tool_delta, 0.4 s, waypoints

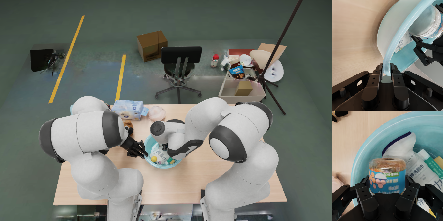R 14 1084 483, 13 96 24, 1 24 -97, 69. L -112 1054 382, 71 62 -33, 71 -62 35, 15. Camera 1147, 1 84 55, 100 -1 0

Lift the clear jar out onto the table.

R511484428499501501460 L500500499500500500485
